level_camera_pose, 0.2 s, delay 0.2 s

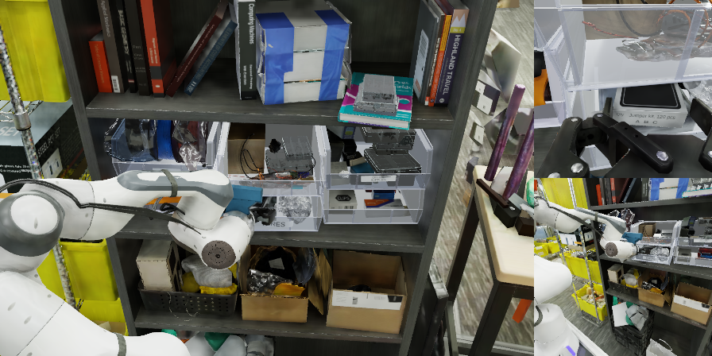R -44 818 1073, 17 34 93, 98 0 -18, 88. Camera 1285, 0 56 83, 100 0 0
R489704518517534593598500482088

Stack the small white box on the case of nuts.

R490706521516536592599500483088
